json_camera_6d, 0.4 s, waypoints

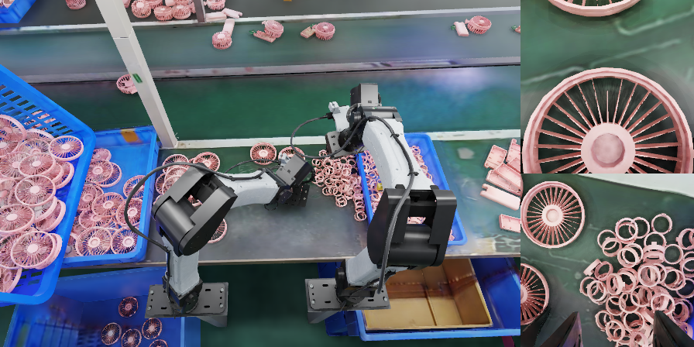R 212 -69 818, -12 15 98, 96 -22 15, 44. L 77 53 910, 16 5 99, 96 21 -17, 97. Camera 825, -2 -52 -86
{"right": {"position": [0.212, -0.069, 0.818], "rotation": [-0.239, -0.964, 0.118, 0.963, -0.220, 0.154], "gripper": 0.044}, "left": {"position": [0.077, 0.053, 0.910], "rotation": [0.215, -0.977, 0.019, 0.963, 0.209, -0.169], "gripper": 0.097}}

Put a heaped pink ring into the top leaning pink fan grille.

{"right": {"position": [0.226, -0.060, 0.835], "rotation": [-0.348, -0.915, 0.204, 0.926, -0.369, -0.079], "gripper": 0.032}, "left": {"position": [0.024, 0.036, 0.865], "rotation": [0.142, -0.989, -0.027, 0.989, 0.141, 0.040], "gripper": 0.098}}
